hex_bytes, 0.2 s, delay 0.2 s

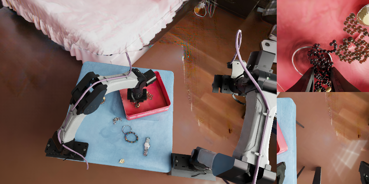R 371 597 342, 7 88 47, 99 -1 -13, 90. L 12 883 402, 0 100 -1, 100 0 0, 20. Camera 908, 2 89 46, 100 -2 0

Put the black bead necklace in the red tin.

800800800800800800000800800800800800800FFF
